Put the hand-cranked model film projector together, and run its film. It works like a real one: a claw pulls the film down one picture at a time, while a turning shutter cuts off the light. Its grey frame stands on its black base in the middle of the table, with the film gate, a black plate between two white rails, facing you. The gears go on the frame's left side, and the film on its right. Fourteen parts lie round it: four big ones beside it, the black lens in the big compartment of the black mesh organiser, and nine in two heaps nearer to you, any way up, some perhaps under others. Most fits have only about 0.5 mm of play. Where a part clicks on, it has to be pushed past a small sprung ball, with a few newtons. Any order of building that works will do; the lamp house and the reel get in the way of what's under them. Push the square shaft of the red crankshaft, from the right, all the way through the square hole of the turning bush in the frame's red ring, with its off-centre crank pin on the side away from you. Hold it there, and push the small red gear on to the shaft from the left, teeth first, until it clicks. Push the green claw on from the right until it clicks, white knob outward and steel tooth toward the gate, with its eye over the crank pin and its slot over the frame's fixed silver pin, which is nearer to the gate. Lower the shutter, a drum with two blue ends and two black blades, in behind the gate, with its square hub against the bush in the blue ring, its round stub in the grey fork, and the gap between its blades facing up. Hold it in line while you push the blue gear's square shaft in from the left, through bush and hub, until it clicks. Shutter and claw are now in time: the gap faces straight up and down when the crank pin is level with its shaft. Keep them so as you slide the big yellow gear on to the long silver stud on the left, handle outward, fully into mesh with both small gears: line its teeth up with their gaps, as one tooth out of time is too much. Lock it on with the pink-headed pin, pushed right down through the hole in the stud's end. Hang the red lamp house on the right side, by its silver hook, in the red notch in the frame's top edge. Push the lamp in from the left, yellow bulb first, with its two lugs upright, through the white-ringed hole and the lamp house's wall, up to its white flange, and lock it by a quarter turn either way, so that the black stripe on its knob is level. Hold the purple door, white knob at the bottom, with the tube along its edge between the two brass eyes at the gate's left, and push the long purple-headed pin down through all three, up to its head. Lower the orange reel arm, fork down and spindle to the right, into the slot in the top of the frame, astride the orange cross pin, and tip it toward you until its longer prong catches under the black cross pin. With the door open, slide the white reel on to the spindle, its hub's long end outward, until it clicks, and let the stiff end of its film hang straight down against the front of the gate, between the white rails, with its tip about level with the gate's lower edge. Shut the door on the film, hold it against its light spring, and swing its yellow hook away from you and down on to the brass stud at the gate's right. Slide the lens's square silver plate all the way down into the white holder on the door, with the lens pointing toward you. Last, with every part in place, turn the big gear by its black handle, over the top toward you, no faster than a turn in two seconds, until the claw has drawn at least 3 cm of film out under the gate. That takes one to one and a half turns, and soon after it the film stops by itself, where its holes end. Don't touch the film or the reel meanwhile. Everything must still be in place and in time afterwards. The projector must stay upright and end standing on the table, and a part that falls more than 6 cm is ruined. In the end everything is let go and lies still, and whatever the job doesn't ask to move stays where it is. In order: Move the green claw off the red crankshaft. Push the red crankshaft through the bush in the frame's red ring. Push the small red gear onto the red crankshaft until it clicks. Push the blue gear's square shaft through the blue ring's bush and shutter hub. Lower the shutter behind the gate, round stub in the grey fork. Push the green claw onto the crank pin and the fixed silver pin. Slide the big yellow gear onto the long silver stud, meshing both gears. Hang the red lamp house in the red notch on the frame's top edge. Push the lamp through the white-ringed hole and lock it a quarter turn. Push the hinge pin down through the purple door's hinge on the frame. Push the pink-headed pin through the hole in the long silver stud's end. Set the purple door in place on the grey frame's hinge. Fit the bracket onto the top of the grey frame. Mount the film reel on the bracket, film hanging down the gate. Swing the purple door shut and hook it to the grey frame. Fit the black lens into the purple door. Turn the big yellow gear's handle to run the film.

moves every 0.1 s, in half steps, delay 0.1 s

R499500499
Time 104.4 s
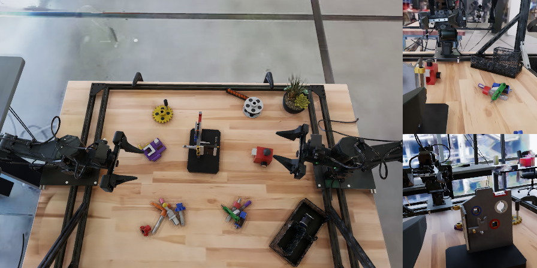C566 R558707330403495524524510597080 L454710315599501487487498401080

R497498494503498494500
R495496490504494487500
R492492485503492481500
R489492479505488477500
